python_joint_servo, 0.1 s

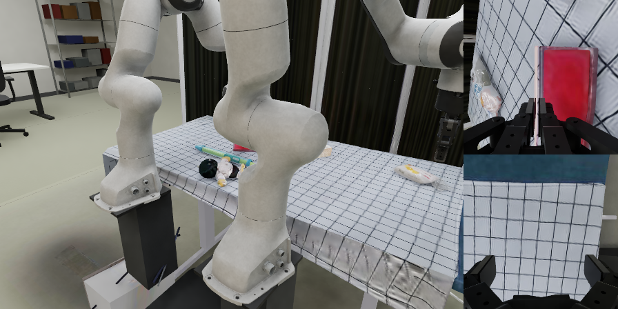R joints -5 -13 -32 -139 -9 128 10, 371 -524 235, 0 0 -100, -100 -9 0, 85. L joints -4 18 -12 -140 106 137 -104, 526 198 67, 60 47 -64, -51 -39 -76, 4. Camera -482 -571 520, 70 60 -39, 65 -76 0
right.servo_j([-0.080, -0.222, -0.553, -2.431, -0.152, 2.235, 0.178])
right.gripper.move(0.085)
left.servo_j([-0.063, 0.316, -0.217, -2.436, 1.851, 2.390, -1.821])
left.gripper.move(0.004)

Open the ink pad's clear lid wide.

left.servo_j([-0.039, 0.277, -0.210, -2.439, 1.794, 2.468, -1.725])
left.gripper.move(0.000)
